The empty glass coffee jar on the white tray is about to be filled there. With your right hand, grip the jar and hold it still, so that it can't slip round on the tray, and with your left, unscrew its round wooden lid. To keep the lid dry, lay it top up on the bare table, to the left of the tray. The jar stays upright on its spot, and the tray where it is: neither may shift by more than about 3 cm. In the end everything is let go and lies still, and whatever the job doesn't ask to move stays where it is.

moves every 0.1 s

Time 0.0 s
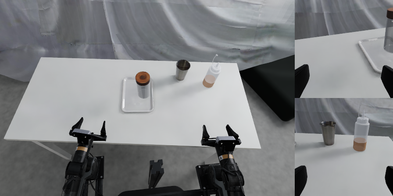C560 R581690323501520598600498500099 L437696334512518598598514486100

R496491506500498499500 L502494501497501501500
R492481513500495498500 L504488502494502503500
R482467527501491496500 L509476507489504505500
R475456538502488495500 L513468511485506506500
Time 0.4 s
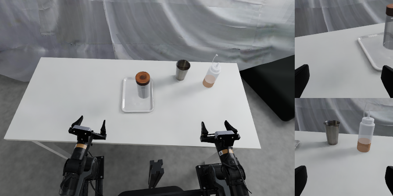C560 R578686328495524597600497505099 L438692335513526596597516483100

R465457550503485495500 L519464518483509506500
R459462557504484494500 L524465524482511506500
R452474561503483495500 L528469530481514506500
R449483562503483495500 L530472534481516506500
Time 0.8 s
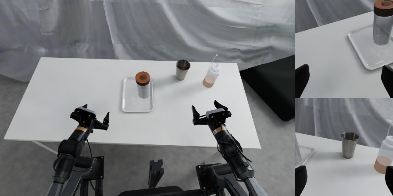C560 R565676347480525595597492523099 L445680343521547586592519467100

R445497559503483497500 L534476538483518505500
R442506556502482498500 L536479541484518503500
R440516550502483500500 L536485544485519502500
R439525546500483501500 L539488546486520502500
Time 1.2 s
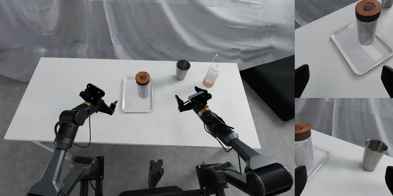C560 R548683367463529588591490541099 L456674357533563571583516447100

R439530539501483502500 L540494547488522501500
R439536534501483502500 L541497547489522500500
R440543526500484503500 L542505547489524498500
R442547521499484504500 L542506546491524497500
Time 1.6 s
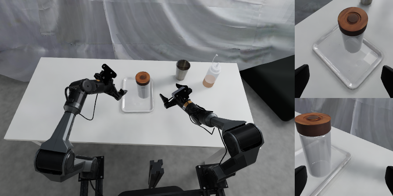C560 R529698378448530580582493556099 L469675373547572551568508427100

R448547513499486504500 L540510541492523496500
R453545508499487505500 L536512537494521496500
R462536503500489504500 L530511528496518496500
R470529501500491504500 L526510522497515496500
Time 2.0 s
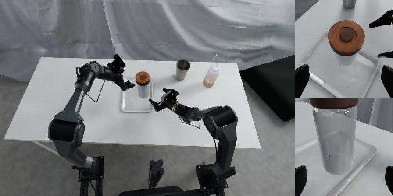C560 R515715381437531571574498567099 L479680386558573535551500414100

R479518500500494503500 L520506513498511496500
R485510500501496503500 L516503508498508497500
R490502500501497502500 L511500503499505498500
R494498500502498502500 L508498500500503498500
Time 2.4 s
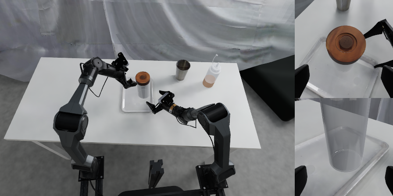C560 R512720381434531569572499569099 L482682389562573529545498411100

R495496501 L506498499500502498500
R496496501 L506498499
R496496501 L506498499
R496495501 L505498499
R497495501 L505498499
R497496500 L505498499
R497496500 L505498499
R496496500 L505498499
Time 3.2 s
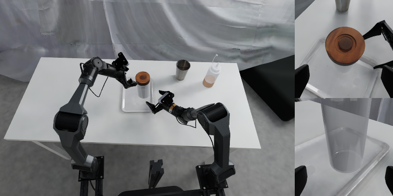C560 R511720381434530569572500570099 L482681389562572529544498410100

R497496501 L505498499
R497496500 L504499499
R497496501 L502500499
R497496501
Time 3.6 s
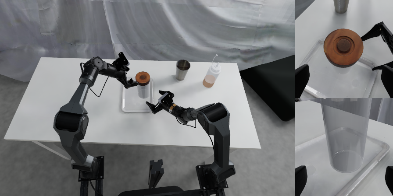C560 R511720381434530568572500570099 L483681388563572529544497410100

R497496501
R492498506 L505505504500503500500
R487500511 L510510508500505499500
R480503518 L517517512500509498500
R477507522 L522522514501511498500
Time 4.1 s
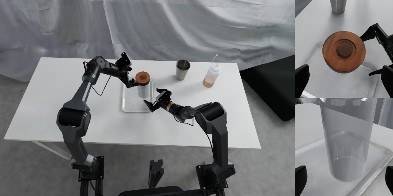C560 R507720385432528568571499571099 L487685391566571525538497408100

R475510525 L525523514501513498500
R475511526 L525523513501514498500
R478510523 L522519510501513498500
R480509521 L519517506501512498500
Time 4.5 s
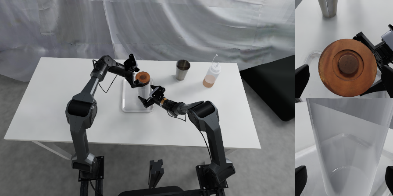C560 R499724394432528568570498571099 L494693396570570515525497403100

R486507515 L514511503501509498500
R490504511 L511507501501506498500
R496502506 L506502500500503499500
R498501504 L503500499
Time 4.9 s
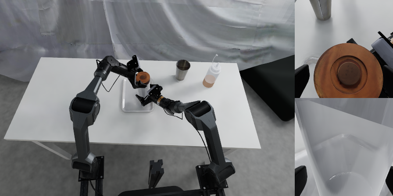C560 R496725397432529568570498571099 L498696396572568511518497402100

R499500502 L502499499
hold
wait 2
R500500502
hold
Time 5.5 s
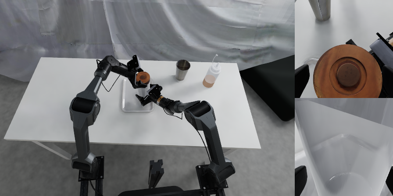C560 R496725397433529568571499571099 L498696396572568511518497402100

hold
R500499500500500500460 L500499499
R500499500500500500460 L499499498
R500499500500500500475 L499499498500500500465
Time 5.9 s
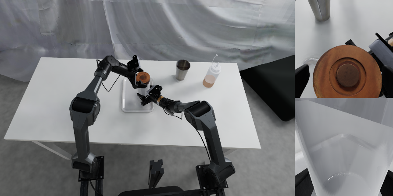C560 R496725397433529568571499571076 L498696396572568511518497402093

R500499500500500500485 L499499498500500500465
R500499500500500500485 L499500498500500500478
R500499500501500500485 L499500499500500500486
L499499499500500500486
L499499499500500500486
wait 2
L499499499500495500490
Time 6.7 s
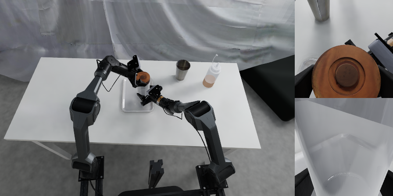C560 R496725397433529568571499571076 L498696396572568511518497402079

L499499500500490500490
L499500500500483500490
L500500500500478500490
L499500501500475500490
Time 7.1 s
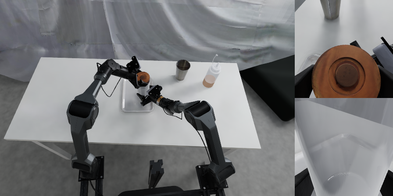C560 R496725397433529568571499571076 L498696396569568523535497406079

L499499501500474500490
L499499500500474500490
L499499500500474500490
L499499500501475501490
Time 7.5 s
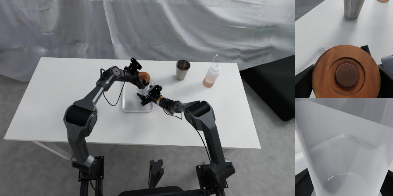C560 R496725397433529568571499571076 L497696396559569542560497420079

L499499500501475501490
L499499500501475501490
L499499499501475500490
L499499499501475500490
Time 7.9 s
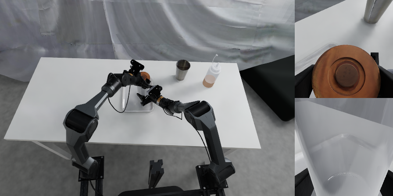C560 R496725397433529568571499571076 L497696397544570557580498441079

L499499499501476500490
L499499499501476501490
L499499499501476501490
L499499499501475501490
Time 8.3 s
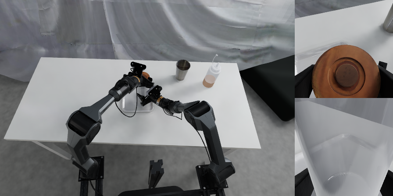C560 R495725397432529568571499571076 L496695396525570567594498467079

L500498500502476502490
L500498501502476502490
L500498501502477502490
L500498500501477502490
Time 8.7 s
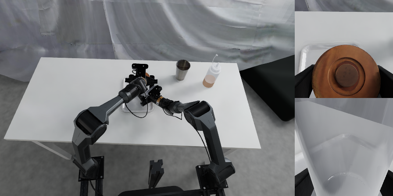C560 R495726397432529568571499571076 L496695396504570571600499495079

L501498500501477502490
L501498500501477502490
L501498500501477503490
L502495500502486503490
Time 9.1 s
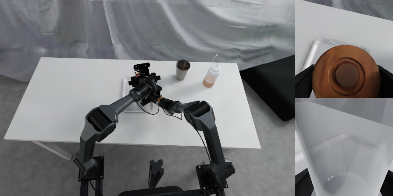C560 R495726397432529568571500571076 L495695396483570569597500523079

L502492500502494503490
L503493500501500503490
L504491500501502503490
L504490501502503502490
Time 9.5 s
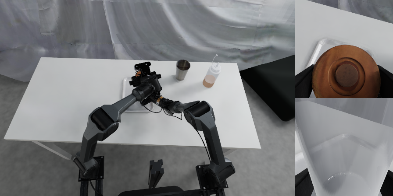C560 R495725397432529568571499571076 L495693396479569569596502527079

L504489501501503502490
L504491501
L504492501
L504492501502502500490
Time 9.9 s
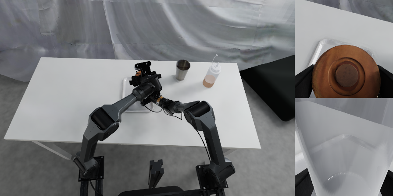C560 R495725397432529568571499571076 L495693396478570568596503527079

L504492501502502500490
L504492501502502500490
L505492501503503500490
L505492501503503500490
L505492501502502500490
L504492501502502500490
L504492501502502500490
L505492501502503500490
L504492501503503500490
L504492501503503500490
L504492501502502500490
L504486501502502500490
L504480501502502500490
L504475501503503500490
L504472501503503500490
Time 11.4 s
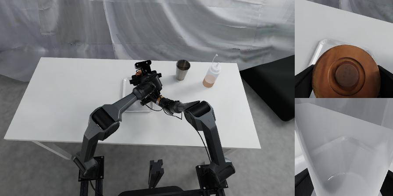C560 R495724397432528568571500571076 L495691396478570568596503528079

R501504499 L502475501503506500490
R501506499 L500477500503509500490
L494483499503514500490
L489488499503518500490
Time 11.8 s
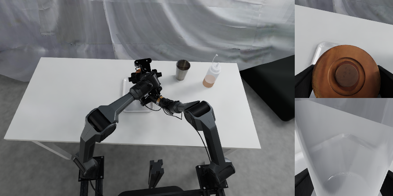C560 R496725397433529568571499571076 L495686395485570570598503518079

R500499500500499500525 L472490499503522500490
R500499500500499500525 L460489499503524499490
R500499500500500501517 L444491496503521499490
L434493494504518499490
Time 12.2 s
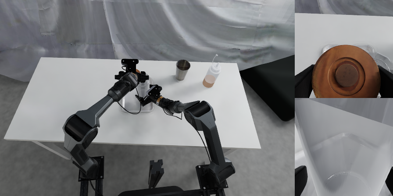C560 R495726396433530567570498571099 L480685393502572570600501495079

R500498501 L429502492504512500490
R500498500 L428508492504508500490
R504496496 L432519492504504500490
R509495492 L436527493504501500490
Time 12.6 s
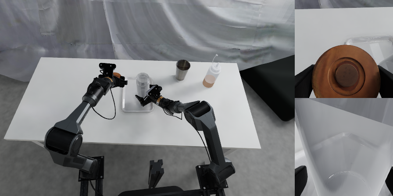C560 R496726396433530567570498571099 L456691390508572569599500488079

R516492486 L445540494504498500490
R520489482 L452548496505495500490
R522487481 L464557499505494500490
R522486480 L473563501505495500490
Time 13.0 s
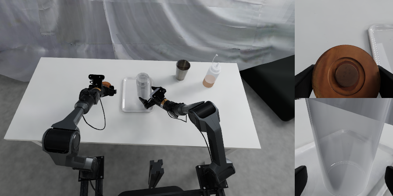C560 R502724391433531568571499570099 L442709388506572569600499492079

R522487479 L483562503504497501490
R522487478 L489556503504498501490
R519489481 L493541504505499501490
R515490485 L495530504505500500490
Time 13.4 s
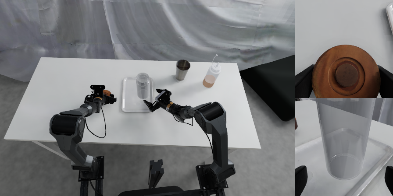C560 R509721384433530568571499570099 L439728387504572570600499495079

R508492490 L496518504504500500490
R504494494 L497512504504500500490
R501496497 L498508503503500501490
R501496497 L498506502
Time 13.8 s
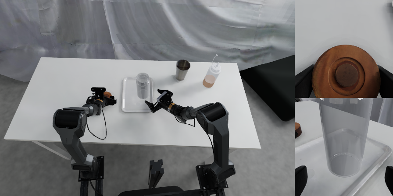C560 R510720383433530568571499570099 L438733388504571571600499495079

R501496497 L498503501
R501497497
R501497498
R501497498
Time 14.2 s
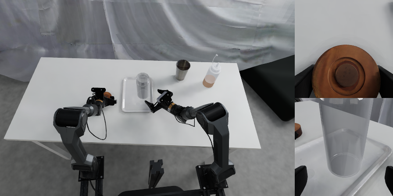C560 R510720383433530568571499570099 L438733388504570571600500495079

R501497497
R501497498
R501497498
R501497498
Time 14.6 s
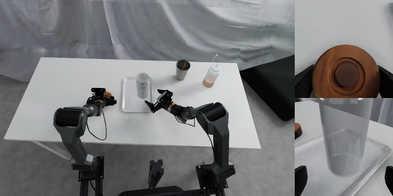C560 R510720383433530568571499571099 L438733388504569572600500495079

R501497497
R501497497
R501497498
R500497498
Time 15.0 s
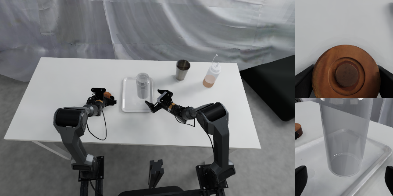C560 R510720383433529568571499571099 L438733388504569572600500495079

R500497499
R500497498
R500497498
R500498499
R500498498
R500498498
R500498499
R500498498
R500498498 L500500500500500500521
R500498498 L500500500500500500521
R500498498 L500500500500500500515
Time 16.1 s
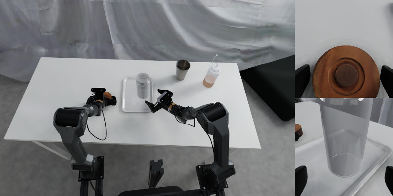C560 R510720383433529568571499571099 L438733388504569572600500495098

R501498499
R500498499
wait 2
L500494495
L500487491
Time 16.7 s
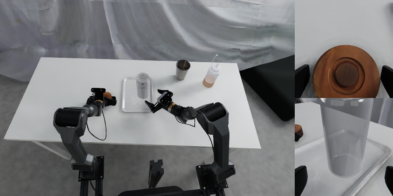C560 R510719383432529568571499571099 L438733388504569572600500495098

L500474483
L500465477
L500460473
L499459472
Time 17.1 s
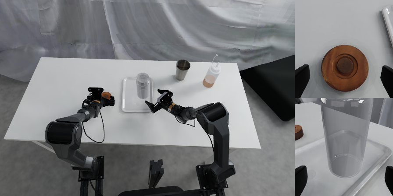C560 R510719382432529568571499571099 L438721382504568573600501494098

L499467476
L500475480
L500486487
L500494492
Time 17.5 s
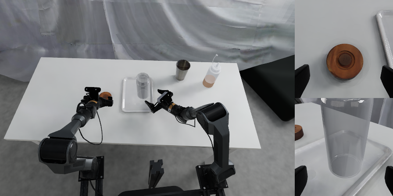C560 R510719382432529568571499571099 L437713376504568573600500494098

L500498496
L500499497
L500498498
L501498498
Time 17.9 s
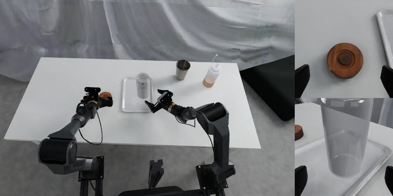C560 R510719382432529568571499571099 L437713376504569572600500494098

L501498498
L500498498
L501498498
L501498498
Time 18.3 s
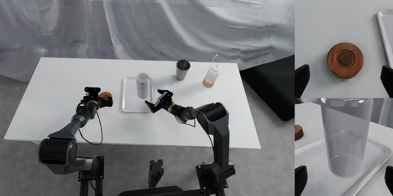C560 R510719382432529568571499571099 L437713376504569572600500494098

L500498498
L501498498
L501498498
L501498498
